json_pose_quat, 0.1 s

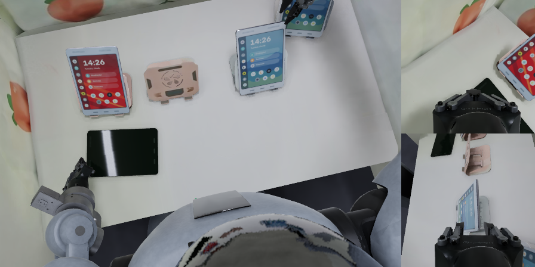R 494 -281 196, -31 41 -86, 94 -3 -35, 40. L 275 315 52, 63 10 -77, 56 -74 36, 0. Camera 99 23 1005, 18 -4 -98, -22 -98 0
{"right": {"position": [0.494, -0.281, 0.196], "rotation": [0.264, -0.718, -0.644, -0.024], "gripper": 0.040}, "left": {"position": [0.275, 0.315, 0.052], "rotation": [0.075, 0.873, 0.351, 0.330], "gripper": 0.000}}

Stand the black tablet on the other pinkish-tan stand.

{"right": {"position": [0.471, -0.273, 0.197], "rotation": [0.311, -0.737, -0.597, -0.066]}, "left": {"position": [0.293, 0.318, 0.047], "rotation": [0.070, 0.859, 0.418, 0.286]}}
